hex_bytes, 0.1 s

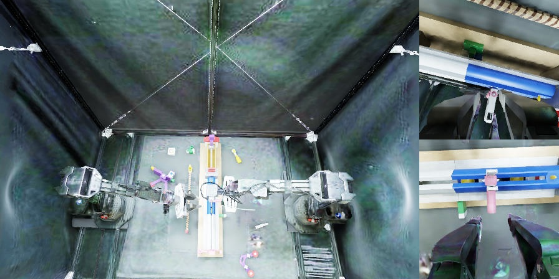R 86 1076 239, -29 96 0, 0 0 100, 30. L -27 1109 224, 77 64 -1, -15 20 97, 26. Camera 1216, 2 89 45, 100 -2 0

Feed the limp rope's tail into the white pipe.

8008008008008008007D783B7D67ED7E286E736953
